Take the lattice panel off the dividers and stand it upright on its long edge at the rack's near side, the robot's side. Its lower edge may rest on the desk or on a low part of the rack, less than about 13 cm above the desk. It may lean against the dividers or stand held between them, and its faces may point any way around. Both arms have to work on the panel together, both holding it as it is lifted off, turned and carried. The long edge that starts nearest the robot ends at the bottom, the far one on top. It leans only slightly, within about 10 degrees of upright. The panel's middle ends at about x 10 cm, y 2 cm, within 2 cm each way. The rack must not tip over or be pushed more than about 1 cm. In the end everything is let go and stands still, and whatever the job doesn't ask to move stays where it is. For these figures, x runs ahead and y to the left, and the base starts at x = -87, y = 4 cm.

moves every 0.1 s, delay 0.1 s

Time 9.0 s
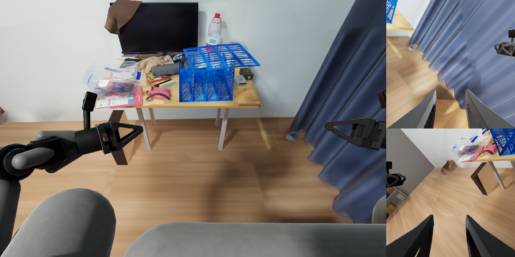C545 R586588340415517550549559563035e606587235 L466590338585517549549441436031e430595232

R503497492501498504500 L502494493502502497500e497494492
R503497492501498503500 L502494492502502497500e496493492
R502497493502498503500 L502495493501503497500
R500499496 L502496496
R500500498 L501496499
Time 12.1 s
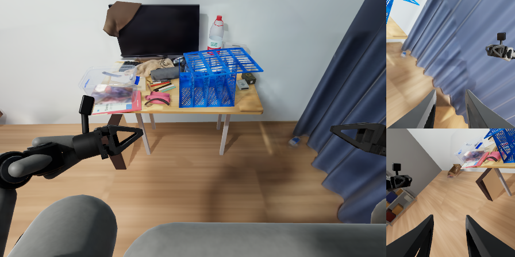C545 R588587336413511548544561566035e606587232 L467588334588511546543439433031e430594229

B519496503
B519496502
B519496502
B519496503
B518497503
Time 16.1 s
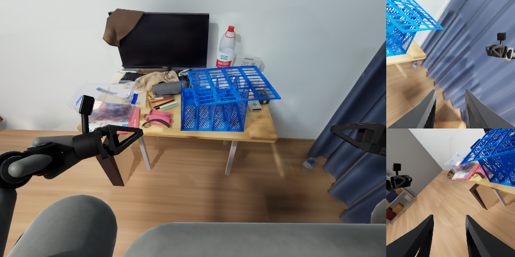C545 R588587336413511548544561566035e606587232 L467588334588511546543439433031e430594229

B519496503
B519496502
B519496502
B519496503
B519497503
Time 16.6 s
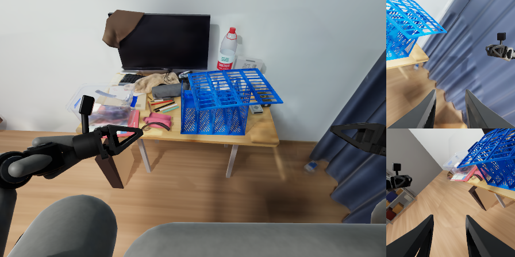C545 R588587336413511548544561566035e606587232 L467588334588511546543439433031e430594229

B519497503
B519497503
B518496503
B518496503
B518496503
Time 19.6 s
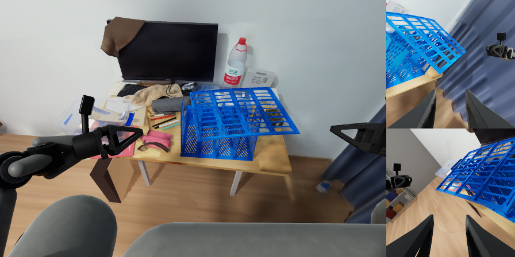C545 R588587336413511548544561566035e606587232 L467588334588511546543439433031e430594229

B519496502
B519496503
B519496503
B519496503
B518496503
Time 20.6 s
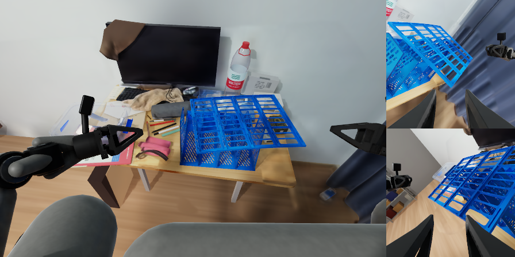C545 R588587336413511548544561566035e606587232 L467588334588511546543439433031e430594229

B519496503
B519496503
B519496503
B519496503
B519496502
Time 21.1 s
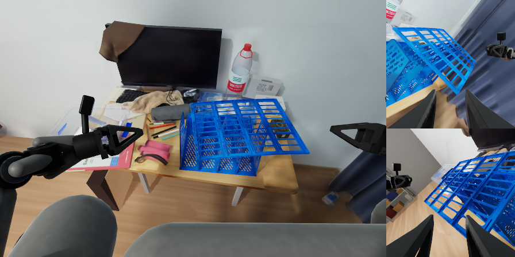C545 R588587336413511548544561566035e606587232 L467588334588511546543439433031e430594229

B519496502
B519496503
B519497503
B519497503
B518497503
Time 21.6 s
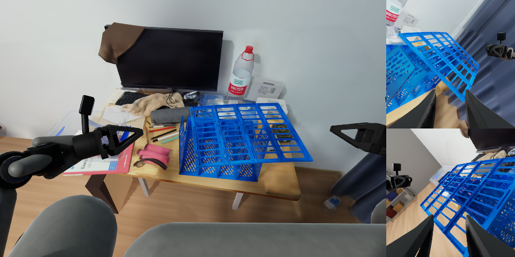C545 R588587336413511548544561566035e606587232 L467588334588511546543439433031e430594229

B518496503
B519496503
B519496503
B519496502
B519496502
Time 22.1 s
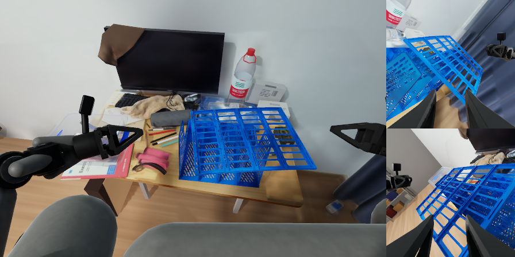C545 R588587336413511548544561566035e606587232 L467588334588511546543439433031e430594229

B519497503
B519497503
B519497503
B519496503
B519497503
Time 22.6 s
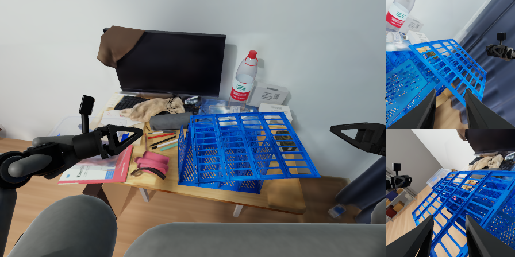C545 R588587336413511548544561566035e606587232 L467588334588511546543439433031e430594229

B519497503
B519497503
B519497503
B519497502
B519497502
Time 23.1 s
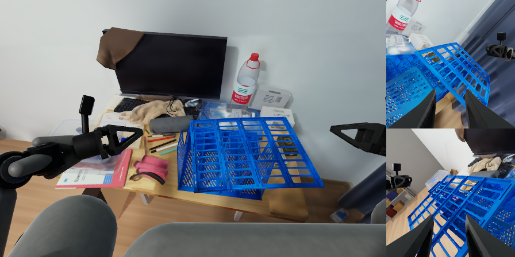C545 R588587336413511548544561566035e606587232 L467588334588511546543439433031e430594229

B519497503
B519497503
B514498502
B509499501
hold
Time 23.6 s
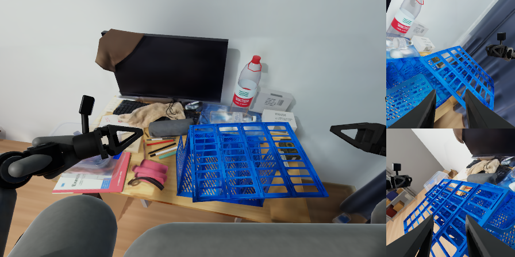C545 R588587336413511548544561566035e606587232 L467588334588511546543439433031e430594229

hold
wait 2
R500502501496499502500 L505503496496502499500
R501506501492498504500 L511507491491504498500
R501509502488497506500 L516510488487507496500
R501508502487496507500 L517510488486508496500
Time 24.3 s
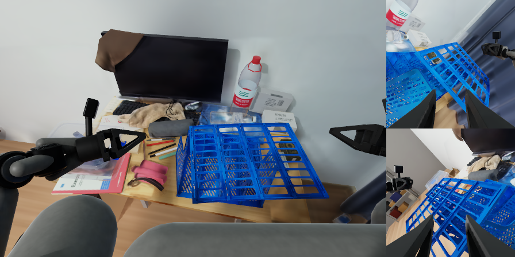C545 R589590336412512546541567562035e607586234 L470590332590512542538433436031e429593229

R501508502487496507500 L517509489486508496500
R501507502487496507500 L516509490486508495500
R500508502486496507500 L515510490485508495500e488490511
R500507502486496507500 L513510491485508496500e485487512
R500506502487496507500 L512510491485508497500
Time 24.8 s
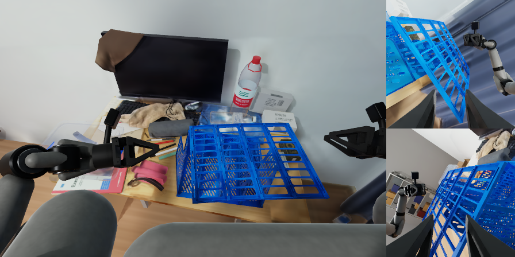C545 R589596337408510538528585545035e612580241 L479596325596512525523416452031e425591234

R500506503487497506500 L512509492485508496500
R500506503487497506500 L512509493486508496500
R499505503487496507500 L511509494486508496500e481478518
R499505502487496507500 L510508495486508496500e478472521
R500505503487497506500 L507509496486508497500
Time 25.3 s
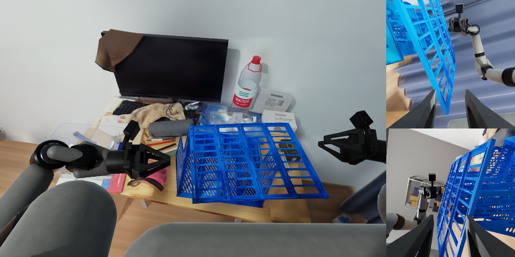C545 R588601337405506530514596524035e616573249 L486602320599508507509404474031e420586242

R500505503487497506500e507472524 L506507498486508497500
R500506503487497505500e505472526 L507506498486508496500
R502498504494499503500 L504500500493505497500e492481519
R501495506499499501500 L503500502497502499500e492482513
R498502503498499501500 L501505501498501501500
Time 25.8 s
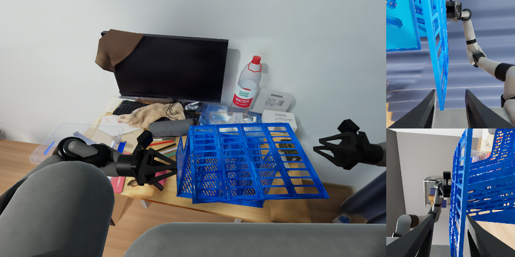C545 R587605338403502525504600506035e618565259 L489606318600502494502400495031e416579252

R497507501496499501500e499492510 L503506501498501500500
R497506501497499502500e499491509 L504506500498501499500e499494508
R499502502498500501500 L505504500497502499500e498492510
R500499505499500501500 L502505501498502500500
R498503502 L501503503
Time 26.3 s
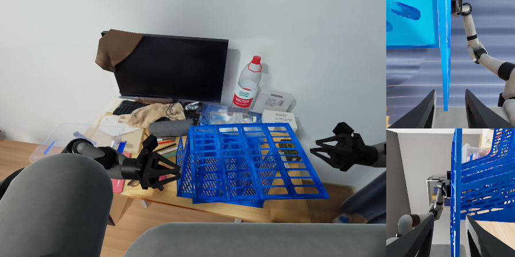C545 R586608339403501523501600501035e617563262 L491609317600501492501400500031e415576256

R497503500 L502501500
Re500494503 Le498494503
Re500493503 Le498493503
R501499501
R503497502 L499499502
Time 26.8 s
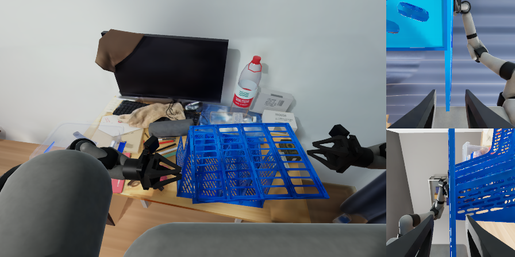C545 R585610338403500523500600499035e617563264 L492610317600500490500400501031e415575257

R502498501 L499499502
L499499502
hold
hold
hold
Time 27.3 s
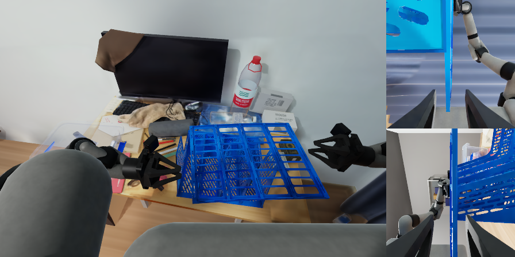C545 R585609339403500523500600499035e617562264 L492610318600500491500400500031e415575257

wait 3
R492499503 L509500499
R486500504 L516500498
R483501503 L518498497
R485501502500499501492 L516495498500500499495
R488503500499499501492 L513496499500500499495e500497504
R490502500e500497502 L512496498e500497504
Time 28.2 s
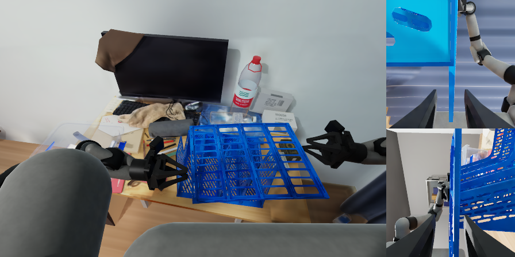C545 R581609341403501523501600501029e617563264 L497611318600502492502400500028e415576258

R490501500e500496501 L510496498
R492500500 L508496499
R494498502500500500493 L509496498500501499493
R492499501500500500493 L510496498500501499493
R495501500 L508495499
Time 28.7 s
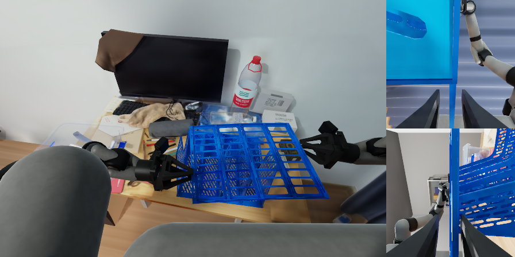C545 R577609341403500523500600499022e616563265 L500611317600502491502400500022e416576259

R497500499500500500480 L505495499500500499480
R499501499500500500480 L503496499500500499480
R499501499500500500493 L503497498500501499492
R498501498500499500494 L502501498500501500494
R498500499500499500494 L502500498500501500494
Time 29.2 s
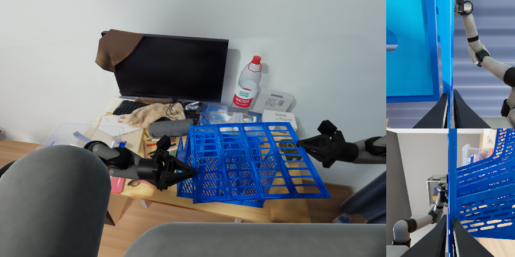C545 R576609342403501523501600500006e616563264 L501610317600500491500400500006e416576259

R499500499499500500494 L502499498500500500494
L501499498
L501500498
L502498500
L501498500
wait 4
R499489499 L500489499
R499479499 L499480498501500501494
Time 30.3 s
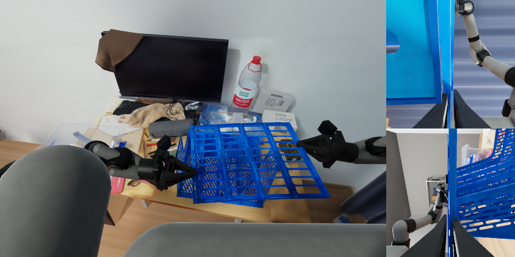C545 R576609342403501523501600500006e617561264 L502610317600501491501400500006e416576259

R493468492508502501494 L493474497508502501494
R489463484515504501494 L485475495515505501494
R487476477516504501494 L483485494517506500494
R489490474515504499494 L485500492516505499494
R490495475515504499494 L486506493516505499494
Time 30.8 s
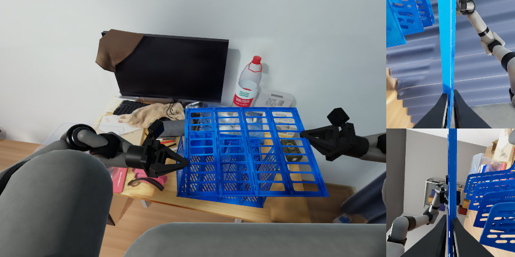C545 R571595337404495529501598522006e623543257 L496600317599506486503403478006e411569257

R489493477517504498494 L487505495517505498494
R489493481519503498494 L487506499519505498494
R489494482519502498494 L488508499519505498494
R490498481519502498494 L490510498519504497494
R490500480519502498494 L491511497519504497494
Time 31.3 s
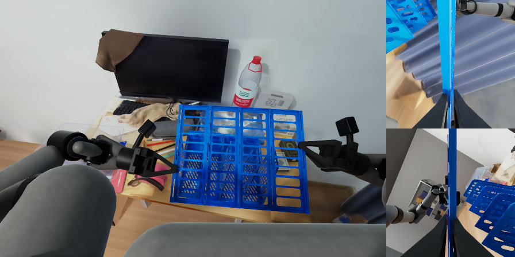C545 R566594327407486534506586551006e621527258 L489605316598510481498415448006e410568252

R490503481519501497494 L492512497518504497494
R491505482519501497494 L492514498518504497494
R492508482519501498494 L493516499519503497494
R493510482519501498494 L494517499518502496494
R495513483519500497494 L497519499518501496494
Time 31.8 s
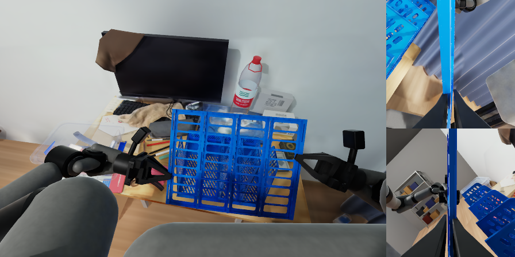C545 R562596319407480531512563577006e621532256 L485613316597513479492438422006e411572247

R496516484518500497494 L498520499518500496494
R497520486518499497494 L500523499518500496494
R498523487519499497494 L500524500519500496494e512518494
R498528489519500498494 L501528503519500496494e515520499
R499531490519500498494 L501531505519500496494
